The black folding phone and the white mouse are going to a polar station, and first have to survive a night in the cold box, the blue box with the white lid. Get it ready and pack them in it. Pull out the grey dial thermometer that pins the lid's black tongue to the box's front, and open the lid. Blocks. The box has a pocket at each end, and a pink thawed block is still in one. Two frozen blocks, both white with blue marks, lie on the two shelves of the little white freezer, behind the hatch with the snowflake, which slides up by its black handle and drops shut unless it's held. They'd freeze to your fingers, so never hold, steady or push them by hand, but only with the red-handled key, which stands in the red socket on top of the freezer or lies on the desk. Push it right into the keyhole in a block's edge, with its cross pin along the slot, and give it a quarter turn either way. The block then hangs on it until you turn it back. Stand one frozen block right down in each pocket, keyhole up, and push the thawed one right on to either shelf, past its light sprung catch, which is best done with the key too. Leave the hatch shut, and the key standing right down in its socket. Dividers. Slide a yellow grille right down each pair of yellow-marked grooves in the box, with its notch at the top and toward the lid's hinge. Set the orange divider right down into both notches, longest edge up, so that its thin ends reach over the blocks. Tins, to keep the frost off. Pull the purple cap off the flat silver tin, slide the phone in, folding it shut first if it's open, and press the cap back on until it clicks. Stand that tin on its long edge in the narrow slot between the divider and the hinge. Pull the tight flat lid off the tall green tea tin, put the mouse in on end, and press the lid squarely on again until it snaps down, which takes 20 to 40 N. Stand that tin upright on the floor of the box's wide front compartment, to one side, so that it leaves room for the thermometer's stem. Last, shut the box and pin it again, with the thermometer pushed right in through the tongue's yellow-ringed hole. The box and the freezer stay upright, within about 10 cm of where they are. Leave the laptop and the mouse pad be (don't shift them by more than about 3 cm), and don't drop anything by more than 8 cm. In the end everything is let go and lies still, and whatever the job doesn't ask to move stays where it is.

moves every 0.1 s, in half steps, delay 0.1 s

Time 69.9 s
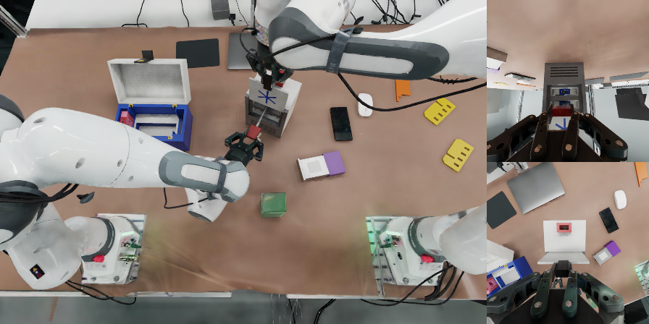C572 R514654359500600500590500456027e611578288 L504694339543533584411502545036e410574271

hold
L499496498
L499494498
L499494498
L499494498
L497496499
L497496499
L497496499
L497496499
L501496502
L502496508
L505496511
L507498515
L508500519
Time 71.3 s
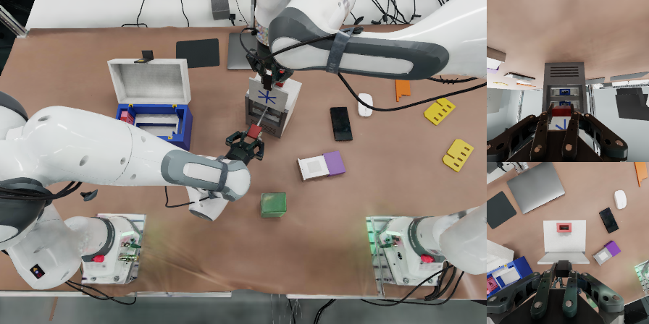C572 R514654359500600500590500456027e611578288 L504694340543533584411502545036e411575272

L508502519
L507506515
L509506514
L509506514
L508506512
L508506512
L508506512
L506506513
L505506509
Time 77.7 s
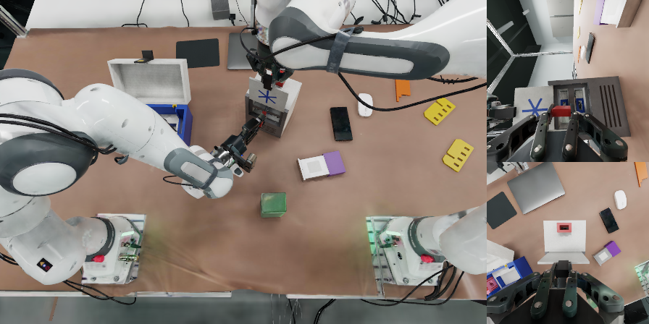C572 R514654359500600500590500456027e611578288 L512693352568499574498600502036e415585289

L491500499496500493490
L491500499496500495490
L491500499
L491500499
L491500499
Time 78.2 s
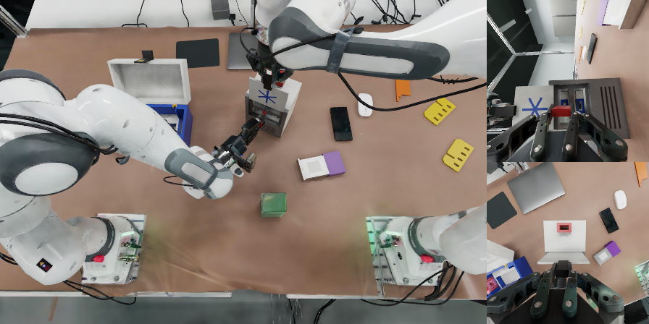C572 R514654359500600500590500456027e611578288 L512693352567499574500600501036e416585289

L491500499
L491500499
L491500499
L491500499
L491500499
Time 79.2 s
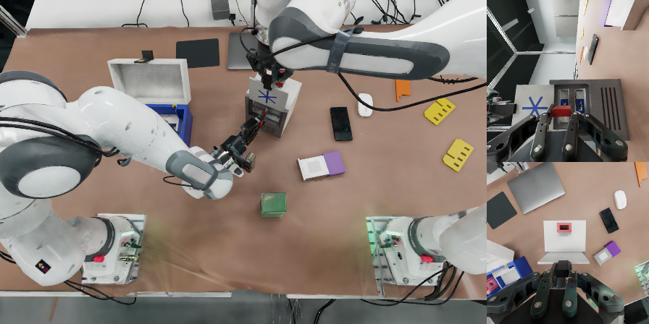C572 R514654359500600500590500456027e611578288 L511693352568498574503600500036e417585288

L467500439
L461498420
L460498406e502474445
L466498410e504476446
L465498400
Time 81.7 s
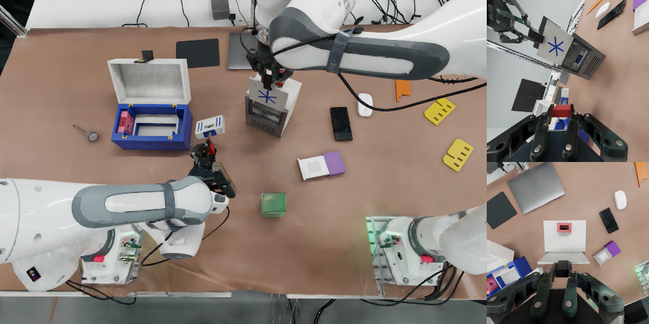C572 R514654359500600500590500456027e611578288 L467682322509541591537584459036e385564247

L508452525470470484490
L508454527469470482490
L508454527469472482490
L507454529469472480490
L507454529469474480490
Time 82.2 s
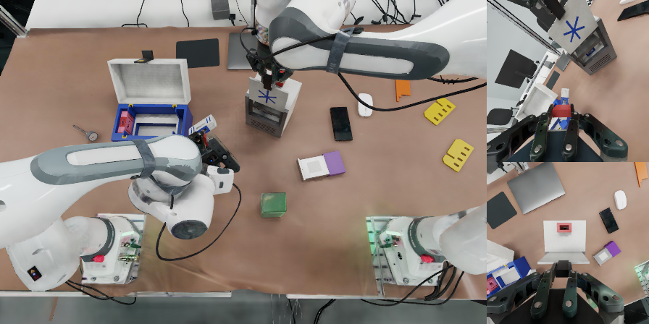C572 R514654359500600500590500456027e611578288 L464677327493559580559567455036e379564245

L504454532471474480490
L500452534472474477490
L490452536472474477490
L485452538472476477490
L474452544472476477490
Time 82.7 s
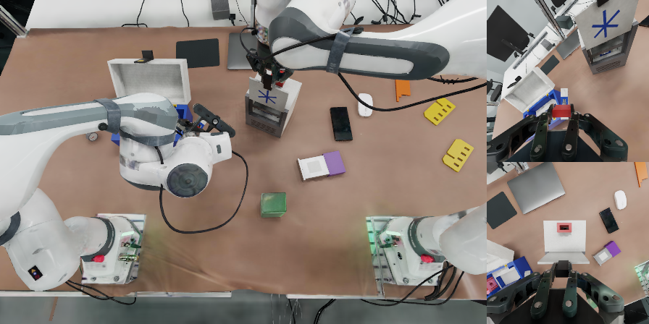C572 R514654359500600500590500456027e611578288 L459673332487576563579547460036e374564245

L465454549473474475490
L456456553475474474490
L451460557476474476490
L469464543484486482490
L470468545486486483490
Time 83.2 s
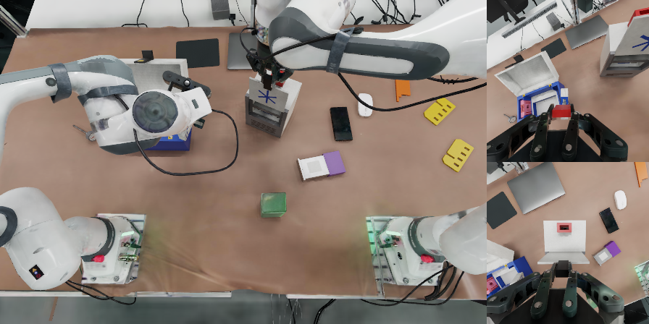C572 R514654359500600500590500456027e611578288 L448669341488588545593526475036e368564244

L467470548486484481490
L472472546487488485490
L465470557488486483490e504500499
L466470559491486484490e508500500
L468470558493486483490
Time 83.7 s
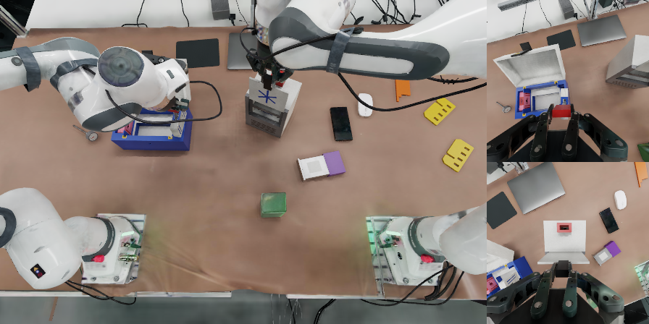C572 R514654359500600500590500456027e611578288 L438667349492594534599512489036e365564245

L483474545495494489490
L494488535498498492490
L504500528498502494490
L508508527
L508512525499504498490
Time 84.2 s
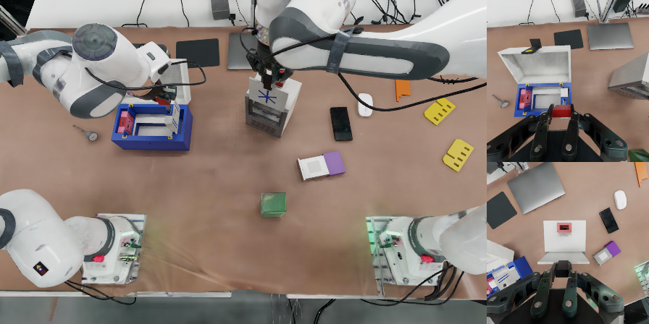C572 R514654359500600500590500456027e611578288 L431667355496595530600504499036e365564245

L510514524
L509514522499506498490
L511512522499506498490
L509510522499506498490
L509510522501506497490
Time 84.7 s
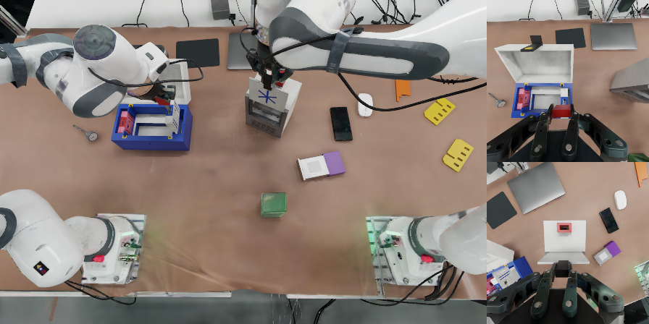C572 R514654359500600500590500456027e611578288 L430670356497596529600503502036e366564247

L512504519501508497490
L514500517502508499490
L515496514500510500490
L517494514501510502490
L517494514503510501490
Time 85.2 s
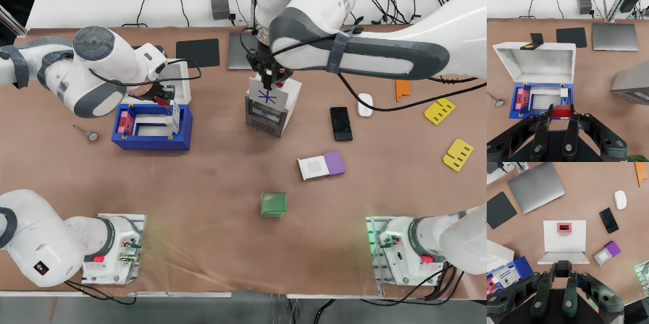C572 R514654359500600500590500456027e611578288 L429672357498596528600501503036e367564248

L517494514503510501490
L515494514501508502490
L512494511501506502490
L509494510
L506496506
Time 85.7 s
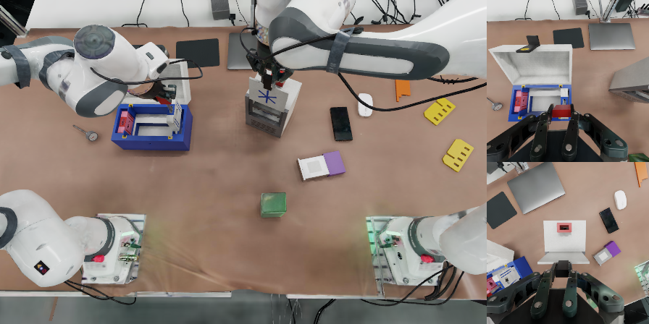C572 R514654359500600500590500456027e611578288 L430672358499596529600501499036e368564248

L503498503
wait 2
L497498497
L497498497
L497498497
L497498497
L497498497
L497498497
L497498497
L499504496496500501490
L499510496492500500490
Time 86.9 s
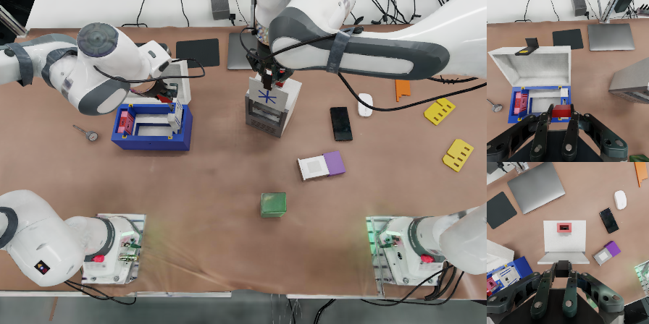C572 R514654359500600500590500456027e611578288 L431672359499596529600502499036e369564249

L499516496490500501490
L500516500490500501490
L502514506494500502490
L502510508
L502508508
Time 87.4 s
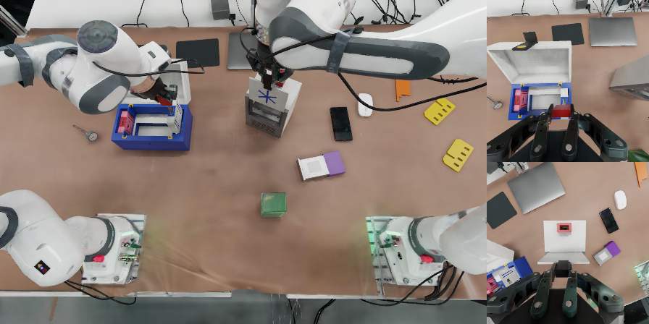C572 R514654359500600500590500456027e611578288 L431673358499597525600502499036e369564250

L502506508
L502506506
L504506505
L505504503
L504502501
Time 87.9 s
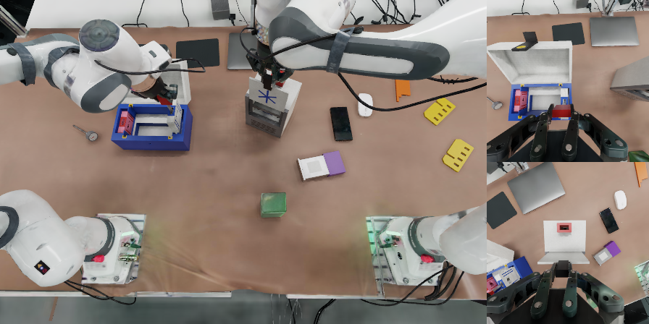C572 R514654359500600500590500456027e611578288 L431674359498597524600502499036e370564251

hold
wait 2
L499504498
L499510498
L499516498
L499520498
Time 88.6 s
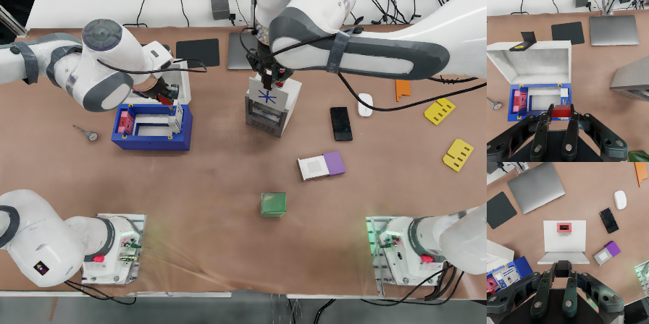C572 R514654359500600500590500456027e611578288 L431674359498597524600502499036e371564252

L499518498
L500512500
L502508499
L503506501
L503506501
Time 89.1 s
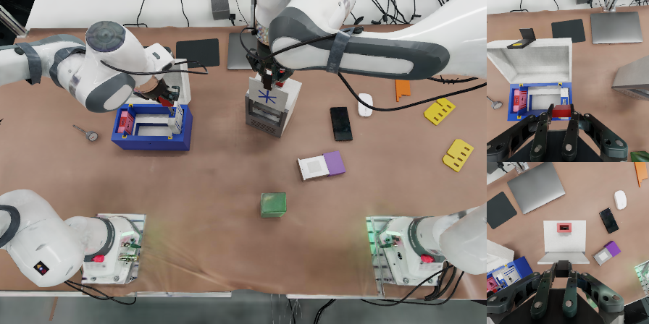C572 R514654359500600500590500456027e611578288 L431676359497597523600503499036e371564253

L503506501
L500506500
L499506496
L499504496
hold
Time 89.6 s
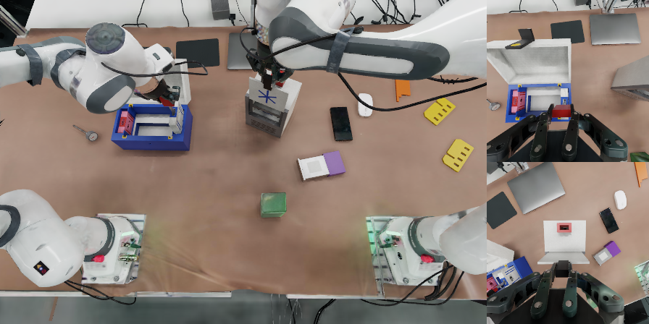C572 R514654359500600500590500456027e611578288 L431677359498597524600502498036e372564253

hold
L497496499
L497496499
L497510499
L497524499
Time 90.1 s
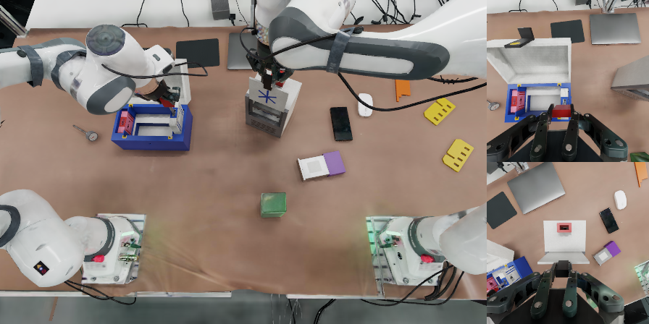C572 R514654359500600500590500456027e611578288 L431677359498597524600502499036e372564253

L498546501
L496566501
L495576506
L496574508
L496564508
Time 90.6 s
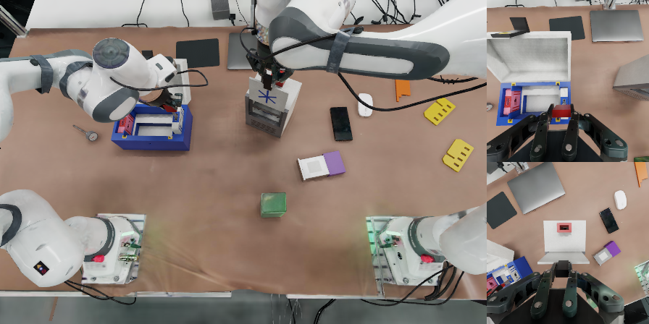C572 R514654359500600500590500456027e611578288 L432684358500597524600501499036e373564255

L495544506
L495534506
L495528506
L495528504
L495528504
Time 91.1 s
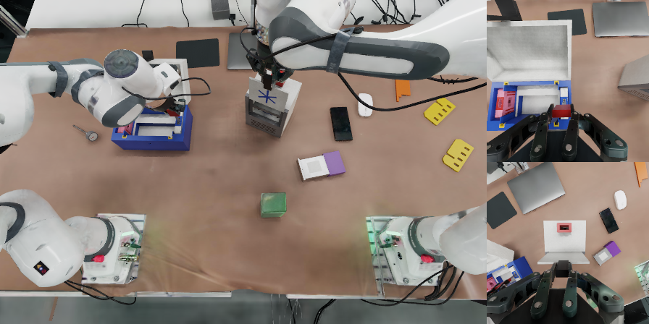C572 R514654359500600500590500456027e611578288 L432693358499597524600501499036e378564260

L495528506
L495528506
L495528506
L495522506
L495516506
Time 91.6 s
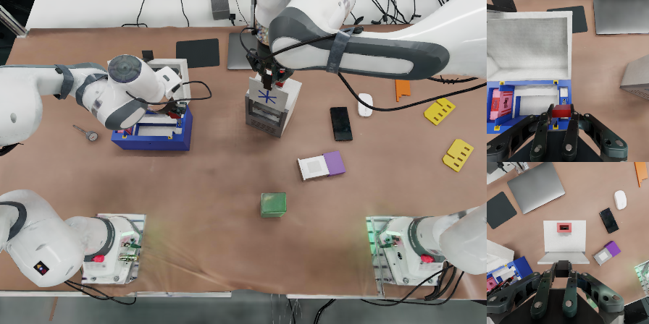C572 R514654359500600500590500456027e611578288 L432696358499597524600501499036e380564263

L495510506
L495508504
L495506504
L495506504
L497504503
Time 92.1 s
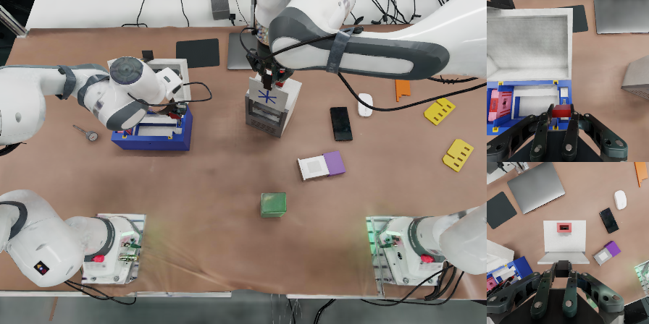C572 R514654359500600500590500456027e611578288 L431698358499597524600502499036e381565263

hold
hold
hold
hold
L502498499500516500490
